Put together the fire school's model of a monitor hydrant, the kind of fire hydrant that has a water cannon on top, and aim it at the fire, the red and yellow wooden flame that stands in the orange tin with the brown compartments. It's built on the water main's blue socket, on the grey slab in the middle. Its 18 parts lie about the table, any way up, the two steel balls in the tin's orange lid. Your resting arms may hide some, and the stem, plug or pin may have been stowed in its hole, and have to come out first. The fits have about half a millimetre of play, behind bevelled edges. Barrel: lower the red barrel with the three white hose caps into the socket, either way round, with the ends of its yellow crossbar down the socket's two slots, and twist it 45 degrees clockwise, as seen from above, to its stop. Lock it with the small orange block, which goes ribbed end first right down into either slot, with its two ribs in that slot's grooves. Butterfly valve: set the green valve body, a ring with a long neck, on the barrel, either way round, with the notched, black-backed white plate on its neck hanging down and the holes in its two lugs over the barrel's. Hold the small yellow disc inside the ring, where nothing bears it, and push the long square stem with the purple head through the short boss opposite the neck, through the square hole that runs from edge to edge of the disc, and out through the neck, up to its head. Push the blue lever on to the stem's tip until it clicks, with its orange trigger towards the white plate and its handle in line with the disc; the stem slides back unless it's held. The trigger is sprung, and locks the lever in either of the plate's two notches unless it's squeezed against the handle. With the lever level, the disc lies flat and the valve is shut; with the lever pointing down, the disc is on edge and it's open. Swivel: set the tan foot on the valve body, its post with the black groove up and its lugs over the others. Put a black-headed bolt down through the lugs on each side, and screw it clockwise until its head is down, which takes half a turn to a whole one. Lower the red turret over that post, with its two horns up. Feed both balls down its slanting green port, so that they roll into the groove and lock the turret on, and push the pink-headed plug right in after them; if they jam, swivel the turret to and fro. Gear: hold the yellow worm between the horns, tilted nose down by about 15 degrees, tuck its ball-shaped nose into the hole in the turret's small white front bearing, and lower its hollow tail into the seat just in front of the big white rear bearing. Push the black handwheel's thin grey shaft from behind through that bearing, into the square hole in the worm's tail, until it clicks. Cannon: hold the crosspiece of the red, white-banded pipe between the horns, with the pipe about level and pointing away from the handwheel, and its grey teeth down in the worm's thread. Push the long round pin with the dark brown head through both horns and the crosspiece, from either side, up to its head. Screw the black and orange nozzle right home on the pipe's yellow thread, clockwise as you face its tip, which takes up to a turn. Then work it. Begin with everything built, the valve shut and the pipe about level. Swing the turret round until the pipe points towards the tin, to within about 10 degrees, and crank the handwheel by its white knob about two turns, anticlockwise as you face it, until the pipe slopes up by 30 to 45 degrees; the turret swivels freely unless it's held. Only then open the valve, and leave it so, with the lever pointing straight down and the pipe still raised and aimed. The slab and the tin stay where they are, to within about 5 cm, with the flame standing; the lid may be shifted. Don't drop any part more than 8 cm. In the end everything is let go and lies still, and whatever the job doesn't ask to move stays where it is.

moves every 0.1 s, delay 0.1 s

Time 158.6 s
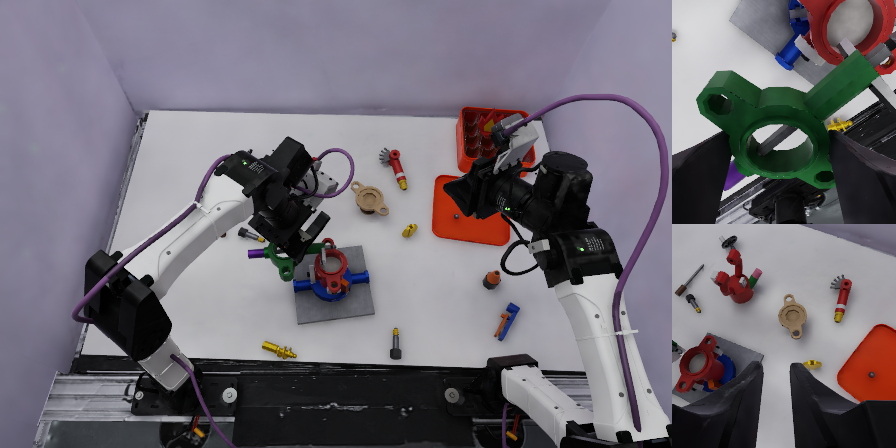C559 R552658367444532576582515555018 L481699355522596516576494436068

L533509503502493506490
L530510504502494505490
L528513505502494504490
L523514507503494503490
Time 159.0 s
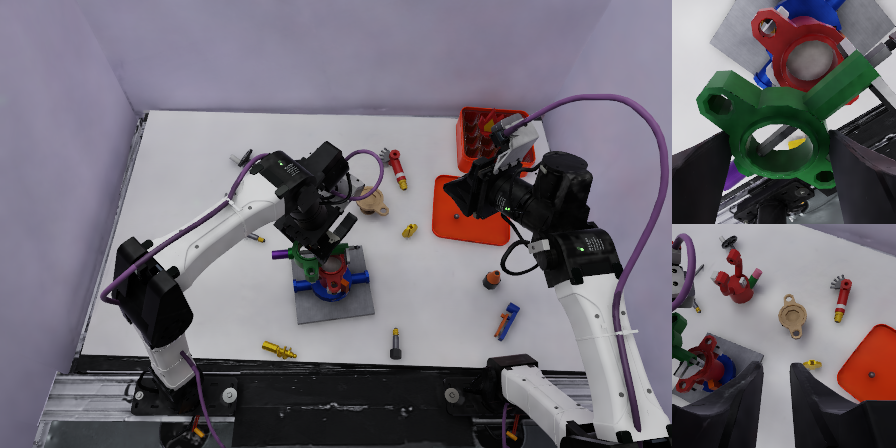C559 R552658367444532576582515555018 L491699355519597517578496437068

L520513510504494502490
L519512510504496501490
L518510511505496500490
L514510510504497500490
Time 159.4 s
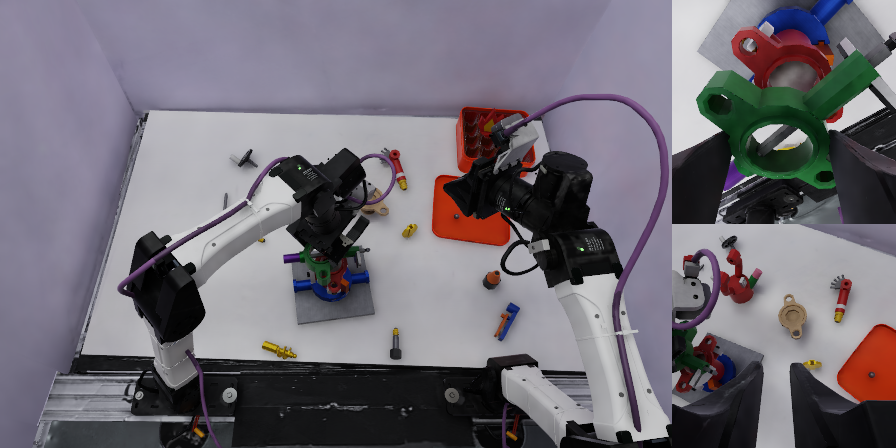C559 R552658367444532576582515555018 L496702354516597518580498439068

L511512508503498501490
L509514507503498502490
L508516506502499502490
L508517505502499502490
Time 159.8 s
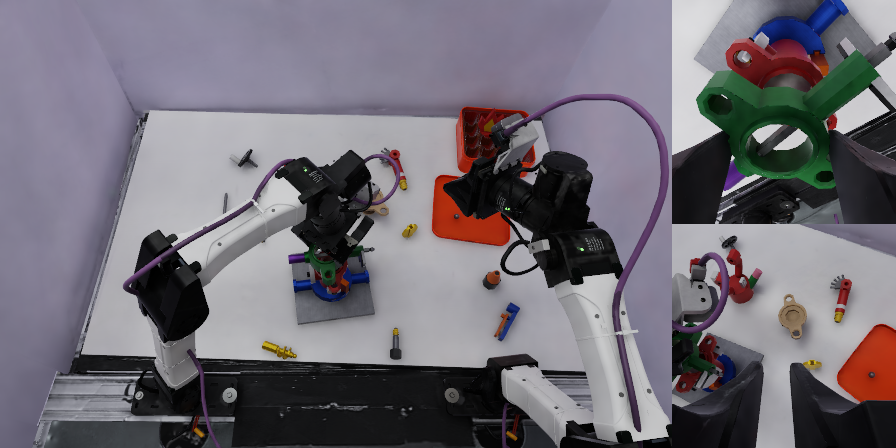C559 R552658367444532576582515555018 L499703355517597519580498440068

L506516504
L504515504501499503490
L503515503501499503490
L502515503501498503490
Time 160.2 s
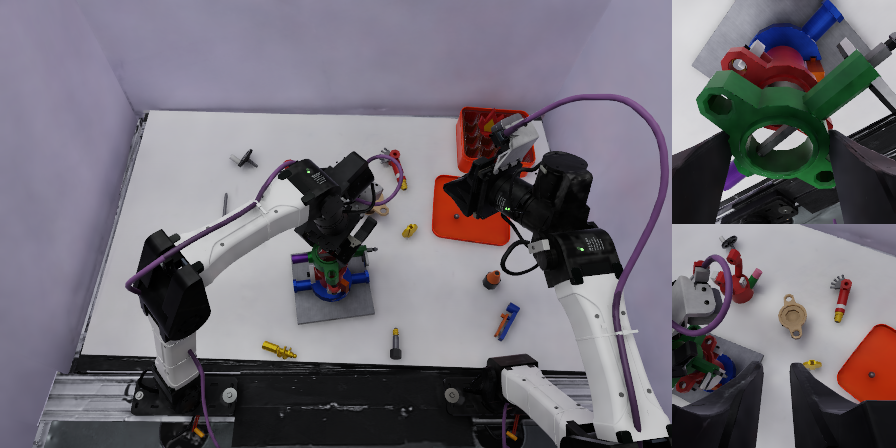C559 R552658367444532576582515555018 L500704355518596520580498440068

L502514503501498503490
L501514503501498503490
L501513503500499503490
L500509502
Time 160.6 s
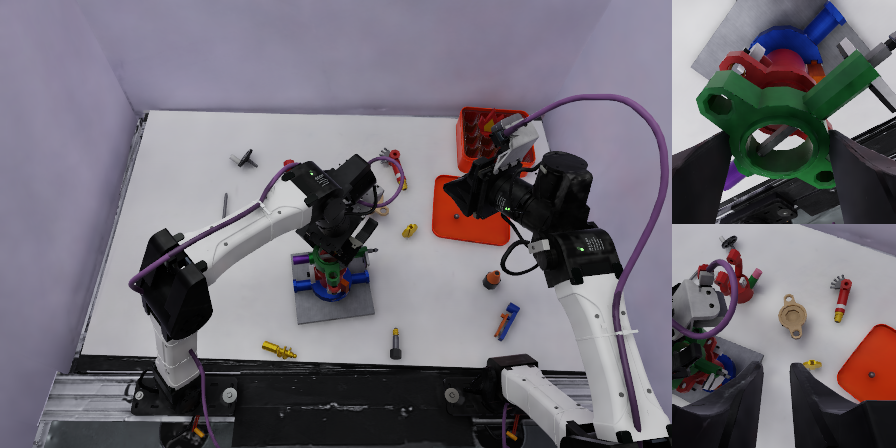C559 R552658367444532576582515555018 L501705356516596521580499441068

L500503502
hold
L500498500
L500498500
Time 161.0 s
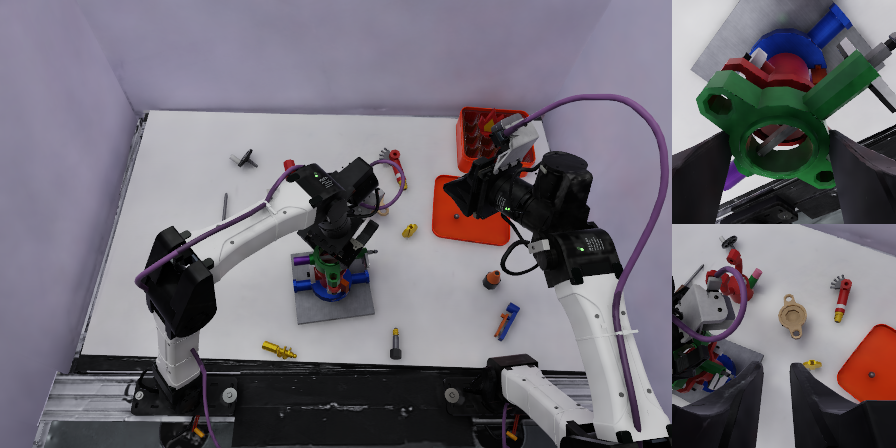C559 R552658367444532576582515555018 L501708356514597520581501441068

L500498499
L500498499
L500498499
L500498499
hold
L500498499
L500498499
L501499499501500499490
L502500499
L502501499
L501502499
L500504500
L500504501
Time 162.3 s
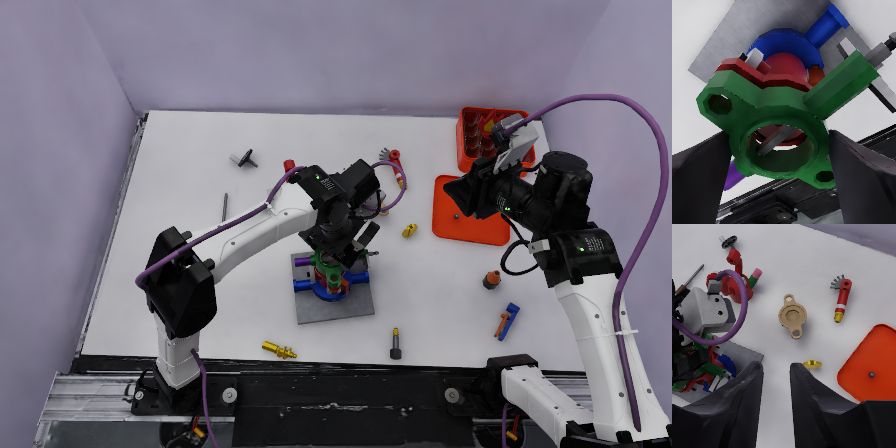C559 R552658367444532576582515555018 L501709356514597520581501441068

L500504501
L500502501
L500503501
L500502501
